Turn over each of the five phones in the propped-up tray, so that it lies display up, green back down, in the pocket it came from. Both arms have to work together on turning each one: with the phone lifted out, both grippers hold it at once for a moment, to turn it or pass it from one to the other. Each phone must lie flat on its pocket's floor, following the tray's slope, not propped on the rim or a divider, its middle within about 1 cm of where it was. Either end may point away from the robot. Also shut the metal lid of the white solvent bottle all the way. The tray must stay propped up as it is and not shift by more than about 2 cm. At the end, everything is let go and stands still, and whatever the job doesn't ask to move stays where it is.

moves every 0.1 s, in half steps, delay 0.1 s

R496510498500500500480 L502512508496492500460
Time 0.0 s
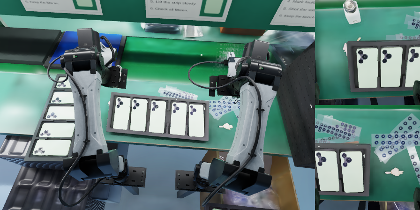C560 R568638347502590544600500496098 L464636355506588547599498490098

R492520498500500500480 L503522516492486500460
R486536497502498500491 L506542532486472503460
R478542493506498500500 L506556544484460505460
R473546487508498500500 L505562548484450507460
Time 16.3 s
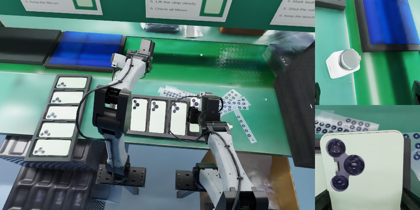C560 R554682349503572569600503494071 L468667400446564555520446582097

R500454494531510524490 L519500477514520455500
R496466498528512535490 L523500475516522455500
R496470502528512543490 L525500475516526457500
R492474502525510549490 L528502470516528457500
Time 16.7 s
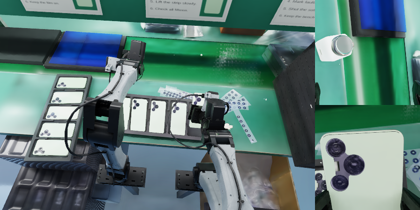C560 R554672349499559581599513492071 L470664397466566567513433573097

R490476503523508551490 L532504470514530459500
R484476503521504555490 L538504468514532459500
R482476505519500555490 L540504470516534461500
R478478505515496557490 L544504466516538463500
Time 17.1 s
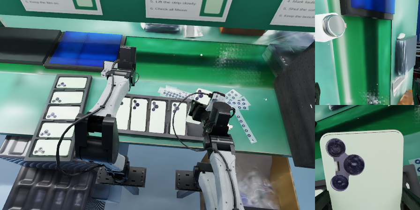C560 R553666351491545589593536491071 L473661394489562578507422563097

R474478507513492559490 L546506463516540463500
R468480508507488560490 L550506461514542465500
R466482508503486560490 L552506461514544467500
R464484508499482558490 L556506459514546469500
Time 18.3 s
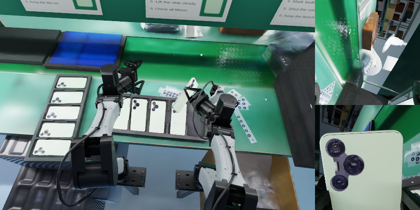C560 R539659359444523580541591502071 L491653382558524578497405532097

R453470515480466541490 L555526449505558482500
R451472515480464539490 L553528451503558484500
R447474513482462537490 L549528449501558486500
R447478513478460535490 L545524452501558486500
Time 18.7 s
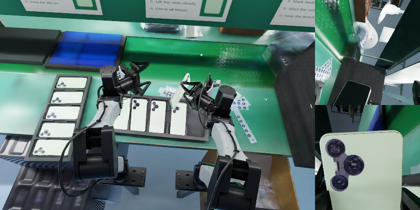C560 R533658364429518568522597497071 L499653378578513561497403524097

R447482513476458535490 L542520454503556488500
R448482511480460531490 L542516456501550490500
R454484506479464525490 L540508460500540494500
R462486502481468521490 L536500466502532496500
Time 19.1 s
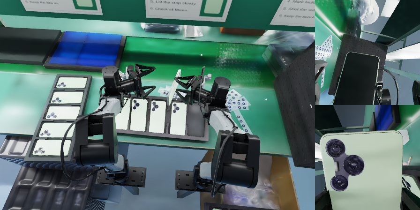C560 R526657368416513552508599488071 L505655374590507542497403523097

R476484499491476515490 L527498475504524496500
R480486497493480510490 L523502481504518498500
R480488497494482508490 L521504483500516498500
R480486501494482508490 L525506483500514498500
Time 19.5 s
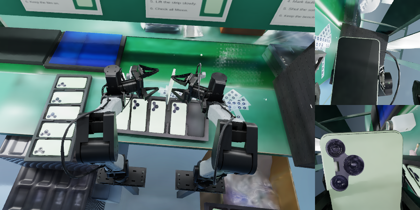C560 R522657369410510542503598482071 L508654371594506534498402522097

R482490501494484508490 L523506485500514498500
R482490503494484508490 L517506487498510498500
R482490501496484508490 L511508489498508500500
R486490499496486506490 L508506492498508500500
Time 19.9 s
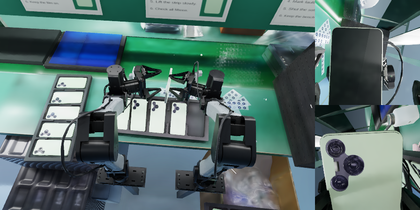C560 R520657371407509536501598478071 L511654370595505531498402522097

R492490496498490504490 L506504492500508500500
R494488496500492504490 L506500494504508500500
R496490496500494502490 L506502492504506500500
R496492496 L506504494502506500500
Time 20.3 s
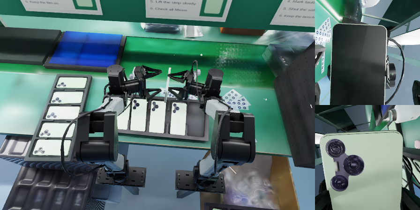C560 R519657371406508534500597477071 L511655370595506530499403523097

R496490496 L504504496
R498492496 L502504498
R498496496
hold
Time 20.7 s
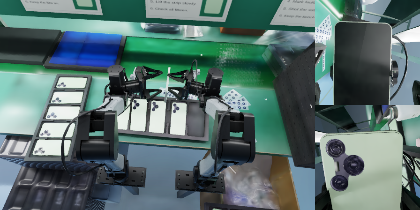C560 R519656371405507532500597477071 L511655369596505527499403523097

hold
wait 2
L512502495504508500500
L519502489506514500500
L523504487508518500500
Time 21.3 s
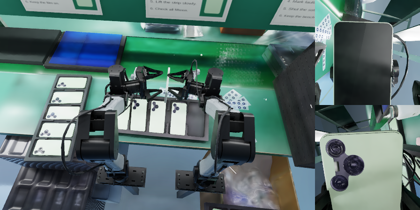C560 R518656370405507531500597477071 L512655369597505525499402522097

L515500489508514500500
L512498491506510498500
L512498491504508498500
L513500489498508500500
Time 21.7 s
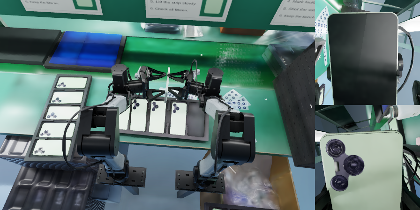C560 R518656370405507531500597477071 L515655368598504519501401517097

L513504487494506500500
L512500491
L510498493502504500500
L506498496
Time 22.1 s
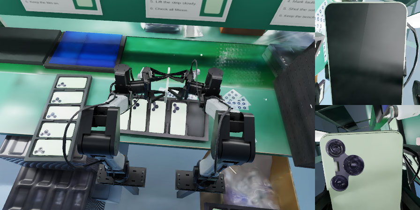C560 R518656370405507531500597477071 L518656366599504515501402519097

hold
hold
hold
L498498500500500500462
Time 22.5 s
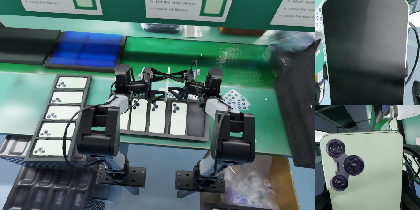C560 R518656370405507531500597477071 L518656366599504514501402519097

L498498500500500500462
L500498500500498500482
L500500498500498500490
L498500498500498500490
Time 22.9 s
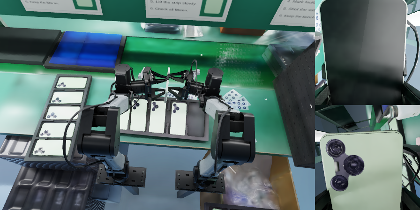C560 R518656370405507531500597477071 L518656366599504514501402518070

L500500498500498500490
hold
hold
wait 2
R500500500500500500529
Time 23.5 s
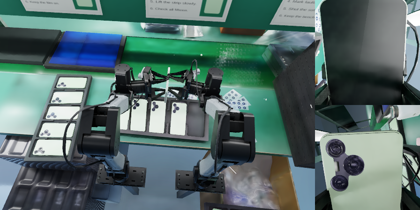C560 R518656370405507531500598478071 L518655366599504514501402517070

R500500500500500500529
R500500500500500500517
hold
L500496498
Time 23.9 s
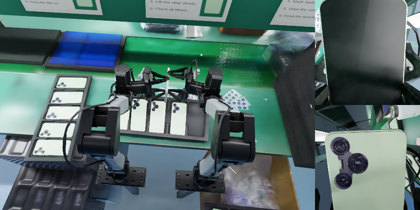C560 R518656370405507531500597478098 L518656366599504515501402519070

hold
R516500507500506500500 L494498502
R533500512500510500500 L488498505500498500490
R553492517494516500500 L488498505500494500490
R571482520490522503500 L490498503500490502490
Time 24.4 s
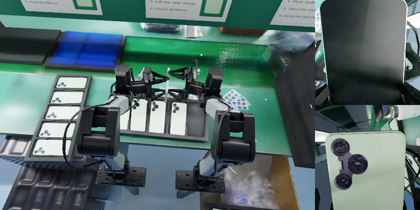C560 R520656371406507532499597477098 L518656366599504515501402519070

R573456520492522502500 L490500501500482506490
R567438518492520502500 L490502503500476508490
R557432515494518500500 L492504506505476510490
R551426513500516500500 L496508506507472514490
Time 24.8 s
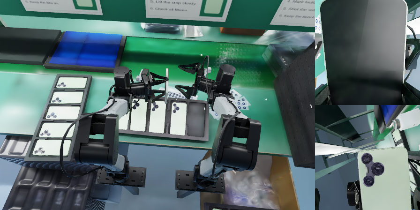C560 R529649374410509542495595470098 L517655364597507523502402521070

R547426512504514498500 L502512502505470518490
R545428512506514498500 L504512500507470520490
R543424510508512498500 L512514499511470525490
R540422508508512498500 L518522497510470532490
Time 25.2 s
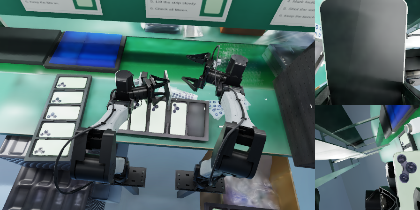C560 R535636375412508547494596471098 L518656362593515535507403522070

R536432508508510498500 L518524499510474532490
R532438506508510498500 L524526499512476537490
R530444504506508498500 L534534492512478545490
R526454505504508498500 L544534490515484551490
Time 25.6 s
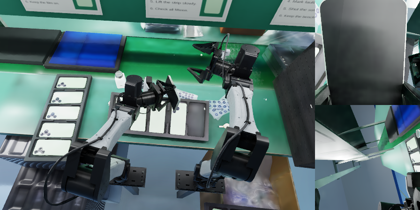C560 R539624376414507551494597476098 L524661357586530542521405524070

R524462505504508498500 L544524496519486555490
R518480503504506498500 L540510508523490555490
R518494503 L541502514527494553490
R516502503 L537508518525496553490
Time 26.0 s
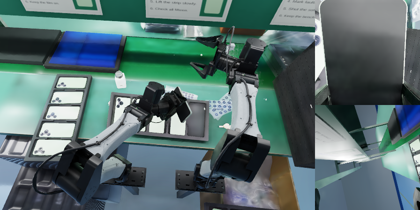C560 R540618376415507552494597478098 L533669349574552542547415523070

R516502503 L535516514523498555490
R516502503 L533516516525500553490
R516502503 L533512518525502553490
R512502503 L531512518527502553490
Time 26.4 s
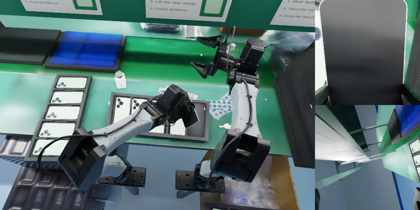C560 R541618376415507553494597478098 L540674345559569542570430515070

R506502502 L529512518527502551490
R504500502 L527510519527504551490
L523512521527504551490
L521512523529504551490
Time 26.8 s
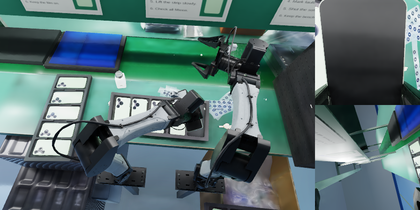C560 R542619376416507553494597478098 L545678343542579545587451506070

L519512523529506551490
L515512523531506550490
L513510525531506550490
L511516525524504543490
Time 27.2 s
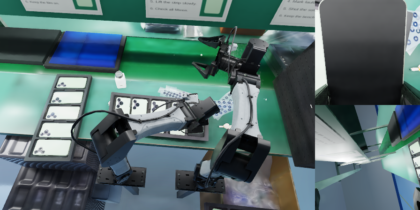C560 R542618376416507554494598479098 L548683342524583550597474497070

L511520525520502533490
L507516526515502523490
L507512524511500517490
L511510525509500514490
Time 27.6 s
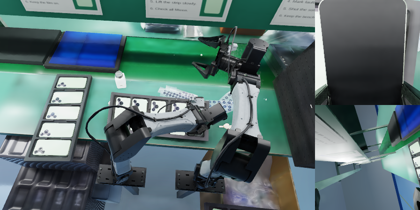C560 R542618376416507554494598479098 L549687342513583554599489493070

L513510523507500514490
L513510521507500512490
L511510521507500512490
L513510521507500510490
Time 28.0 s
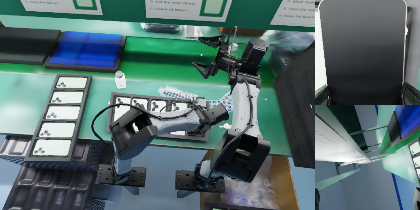C560 R542618376416507554494598479098 L551689343510584554599492493070

L513510521507500510490
L511506519507500510490
L509502520508500508490
L507498518508500508490
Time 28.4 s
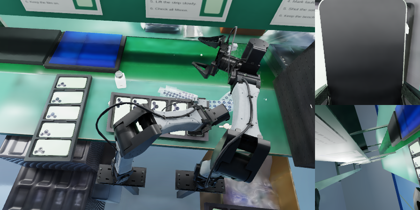C560 R542618376416507554494598479098 L551691344509584553600494493070

L505498518508500508490
L507498518508500508490
L507498518508500508490
L503498514506500506490
L500498508
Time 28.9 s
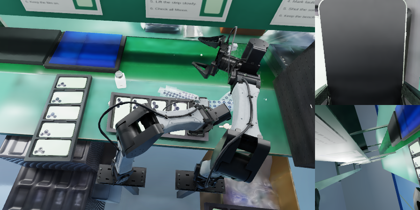C560 R542618376416507554494598479098 L552691345507583555600496493070

L500498504
hold
hold
hold
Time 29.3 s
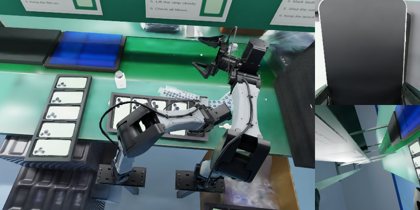C560 R542618376416507554494598479098 L552691346506582557600497493070

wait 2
L508510494498502502490
L511516489498504504490
L511518489
L506516494498502504490
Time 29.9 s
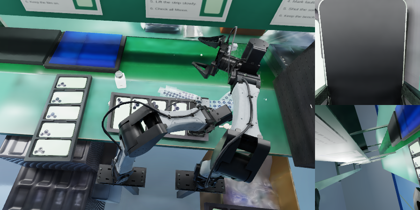C560 R542618376416507554494598479098 L554693345506583556600499492070

L502512500
L500514500498500502490
L498516500498500504490
L500516500
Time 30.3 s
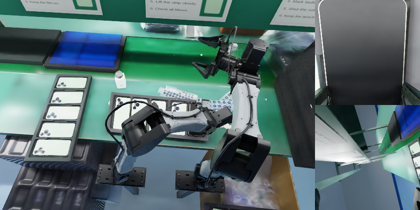C560 R542618376416507554494598479098 L554695345504583555600501491070

L500516500498500504490
L500512500
L500508502
L500504500
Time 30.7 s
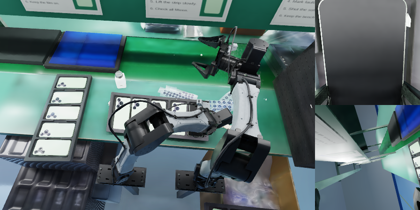C560 R542618376416507554494598479098 L554697344502584554600503491070

hold
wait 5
L500502500498498500514
L498502500498498500507
hold
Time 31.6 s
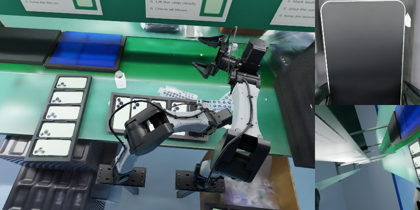C560 R542618376416507554494598479098 L554697345502584555600503491076

L496506498
L496506498
L498506498
L498506498
L498500498
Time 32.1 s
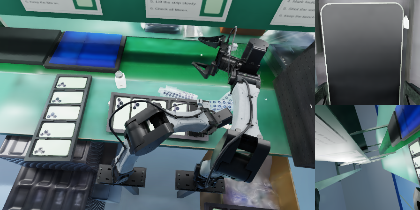C560 R542618376416507554494598479098 L554697345502584555600503491077

L498492498500500498500
L502480500502500494500
L504470500503500490500
L504458500503500488500
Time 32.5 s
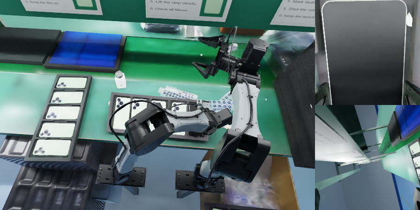C560 R542618376416507554494598479098 L554698345502584554600504491077

L504446500505500484500
L496442498507502482507
L488448497507504484507
L458462492505504488500
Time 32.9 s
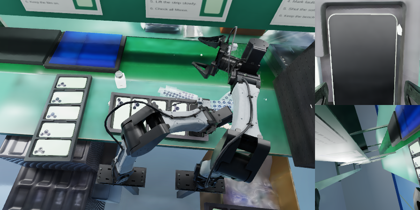C560 R542618376416507554494598479098 L554692345507582556600498491081

L433474490506504494500
L417478488506504496500
L412478495506502494500
L412484497506500494500
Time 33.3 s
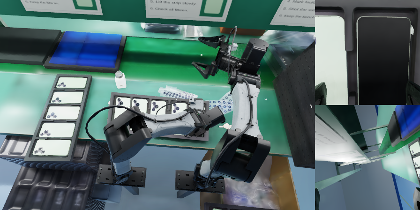C560 R542618376416507554494598479098 L545688343511580559599494490083

L420490498506500496500
L436496495
L450504497504504500500
L458510498504506500500
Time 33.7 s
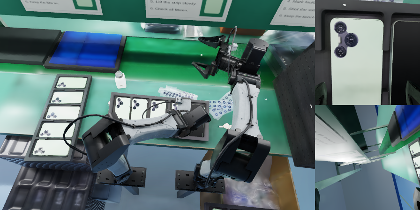C560 R542618376416507554494598479098 L534686343512578562599491492083

L472518499500504504500
L484520501498504506500
L496520500496504506500
L496526502496504506500
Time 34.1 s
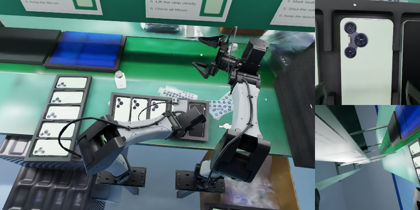C560 R542618376416507554494598479098 L532688344512577563599492491083

L498526502494502506500
L500522504496502506500
L502520504494502506500
L504510504
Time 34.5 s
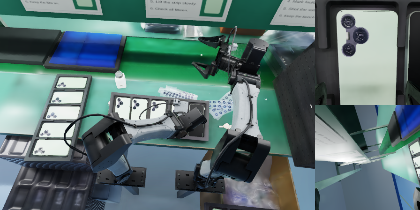C560 R542618376416507554494598479098 L532692344509579561599496490083

L504500506
L504494506
L502494504
L502496504
L502496504
L502496502
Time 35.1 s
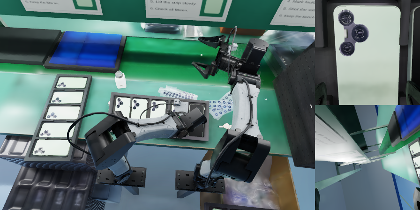C560 R542618376416507554494598479098 L532693344508579560599497490083

L504496502
L502496502
L502496502
hold
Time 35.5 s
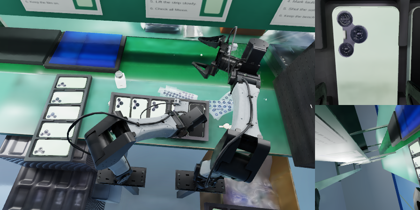C560 R542618376416507554494598479098 L532693344509580560599497489083

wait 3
L502504506500498500500
L503508510500496502500
L503510510
L498518506498496504500
L496520504496496506500
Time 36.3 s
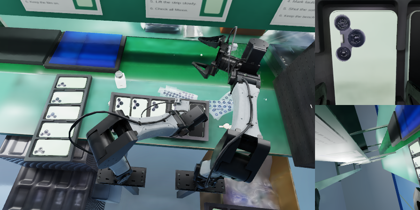C560 R542618376416507554494598479098 L533693345509580560599497490083

L496520502496496506500
L496520502496498506500
L494518500498498506500
L494518500498498504500
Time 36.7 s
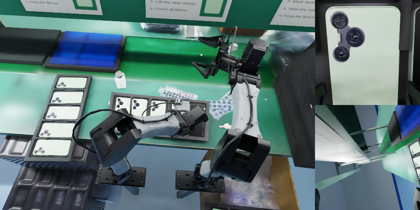C560 R542618376416507554494598479098 L533695346507581559600499490083

L496514500
L496512498
L494512498
L494512498
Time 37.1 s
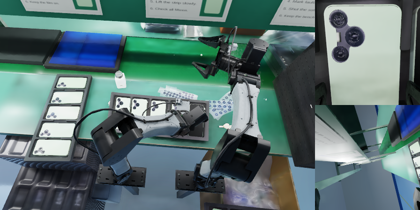C560 R542618376416507554494598479098 L533696346506581559600499490083

L494512498
L494512498
L494510498
L494508498
L496506498
L496506498
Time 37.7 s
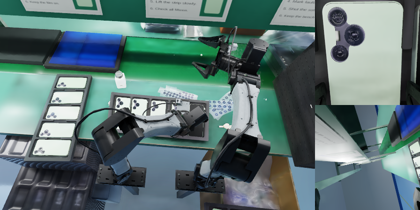C560 R542618376416507554494598479098 L533696346506581558600500490083

L496504498
L496504498
L496502500
L496502498
L496502498
L496502500
L496502498
L498502498
hold
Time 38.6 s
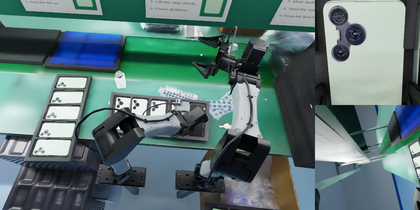C560 R542618376416507554494598479098 L533697346505581558600500491083

hold
hold
L500500500500500500476
L500500500500500500476
L498500500500500502488
